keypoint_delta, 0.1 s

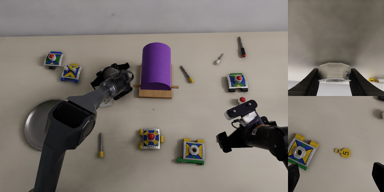R 253 699 206, -13 93 35, 94 0 35, 99. L -178 854 511, -38 71 59, -84 0 -54, 40. Camera 872, -2 90 43, 100 3 0

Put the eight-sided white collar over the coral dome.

R500500500496500498504500502 L500490499533500522466500479
